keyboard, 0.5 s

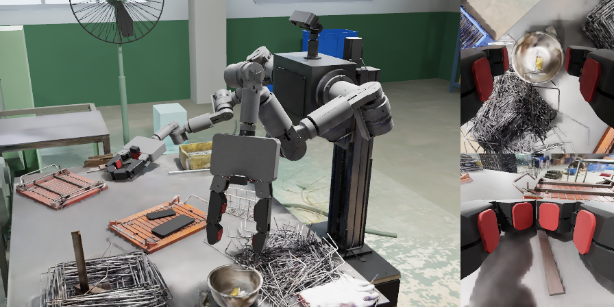R -514 834 1990, -51 28 -81, -84 1 54, 1. L 17 677 1164, -10 95 -29, -93 2 38, 106. Camera 859, 0 34 94, 100 0 0

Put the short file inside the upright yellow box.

R> a1 s2 x1 L> x1
